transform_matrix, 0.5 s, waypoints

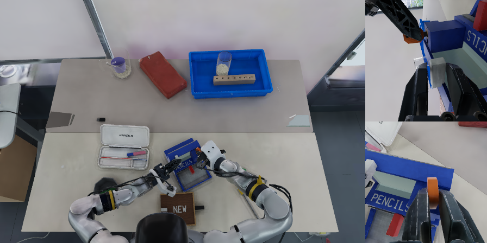R 327 -125 129, 64 56 -53, 66 -75 0, 8. L 292 -47 117, 53 -83 -20, -3 22 -98, 18. Camera 36 -45 1039, 42 -3 -91, -7 -100 0
right matrix: 0.403 0.656 0.638 0.327 0.348 -0.755 0.556 -0.125 0.846 -0.002 -0.533 0.129; gripper: 0.008
left matrix: -0.849 -0.027 0.528 0.292 -0.521 0.219 -0.825 -0.047 -0.093 -0.975 -0.200 0.117; gripper: 0.018

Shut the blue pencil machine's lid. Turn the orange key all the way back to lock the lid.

right matrix: 0.471 0.328 0.819 0.327 0.161 -0.945 0.286 -0.123 0.867 -0.003 -0.498 0.129; gripper: 0.002
left matrix: -0.845 -0.036 0.533 0.292 -0.526 0.230 -0.819 -0.047 -0.093 -0.972 -0.214 0.117; gripper: 0.017
